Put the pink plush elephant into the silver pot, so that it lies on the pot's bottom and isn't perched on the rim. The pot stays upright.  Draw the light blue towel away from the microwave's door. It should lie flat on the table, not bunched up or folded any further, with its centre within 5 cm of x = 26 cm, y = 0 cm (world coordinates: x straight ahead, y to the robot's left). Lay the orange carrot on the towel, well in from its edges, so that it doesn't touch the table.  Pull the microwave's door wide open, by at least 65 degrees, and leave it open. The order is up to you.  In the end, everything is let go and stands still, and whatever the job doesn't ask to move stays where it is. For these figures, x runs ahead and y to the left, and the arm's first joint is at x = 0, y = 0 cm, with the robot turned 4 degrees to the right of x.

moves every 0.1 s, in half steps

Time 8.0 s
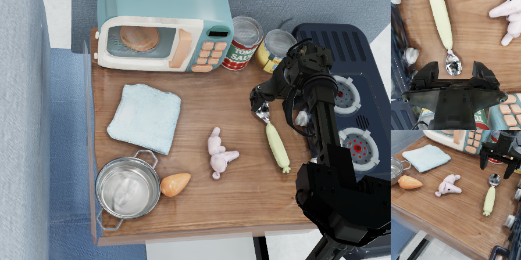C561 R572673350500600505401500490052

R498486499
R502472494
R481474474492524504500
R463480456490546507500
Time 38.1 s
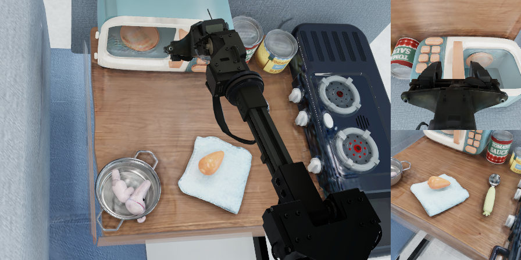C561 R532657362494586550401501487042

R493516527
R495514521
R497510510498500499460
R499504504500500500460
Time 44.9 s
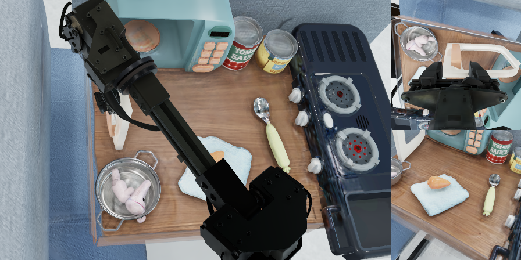C561 R500644330514599505467500594040

hold
hold
hold
hold
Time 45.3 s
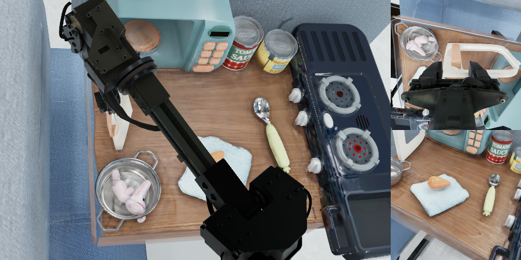C561 R500644330514599505467500594040

hold
hold
hold
hold
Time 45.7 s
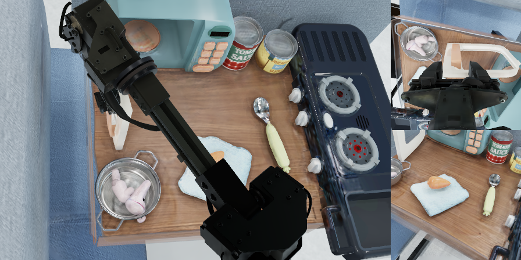C561 R500644330514599505467500594040

done
